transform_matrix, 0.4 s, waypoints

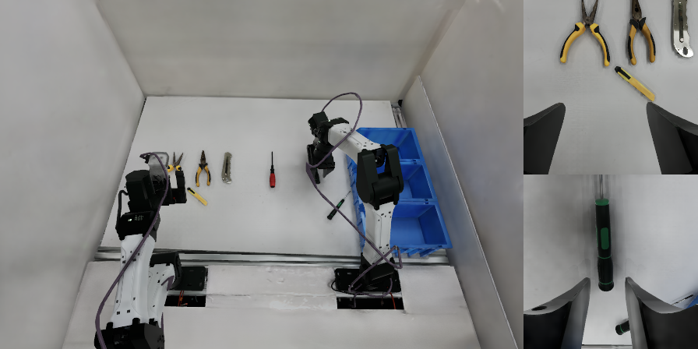R 380 -180 30, 9 0 -100, 6 -100 0, 37. L 245 325 167, 83 1 -56, 1 -100 0, 88. Camera -165 34 972, 50 0 -87, 1 -100 1
right matrix: 0.994 0.061 0.086 0.380 0.061 -0.998 0.004 -0.180 0.086 0.001 -0.996 0.030; gripper: 0.037
left matrix: 0.561 0.013 0.828 0.245 0.007 -1.000 0.011 0.325 0.828 0.000 -0.561 0.167; gripper: 0.088

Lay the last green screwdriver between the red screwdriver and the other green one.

right matrix: 0.906 -0.304 0.296 0.313 -0.287 -0.953 -0.099 -0.204 0.312 0.005 -0.950 0.077; gripper: 0.046
left gripper: 0.089
